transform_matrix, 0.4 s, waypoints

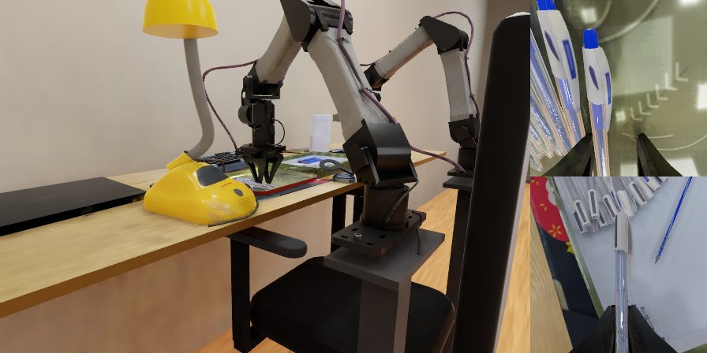R 347 -253 72, 14 47 -87, 94 -34 -3, 8. L 379 154 14, -2 1 -100, -15 -99 -1, 29. Camera -182 794 198, 64 -74 -20, -76 -66 0
right matrix: 0.309 0.941 0.135 0.347 0.817 -0.336 0.468 -0.253 0.486 -0.034 -0.873 0.072; gripper: 0.008
left matrix: 0.988 -0.150 -0.017 0.379 -0.150 -0.989 0.009 0.154 -0.018 -0.006 -1.000 0.014; gripper: 0.029

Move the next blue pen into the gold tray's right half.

right matrix: 0.310 0.941 0.133 0.347 0.817 -0.336 0.468 -0.253 0.485 -0.036 -0.874 0.072; gripper: 0.000
left matrix: 0.988 -0.151 -0.017 0.378 -0.150 -0.989 0.008 0.154 -0.018 -0.005 -1.000 0.025; gripper: 0.000
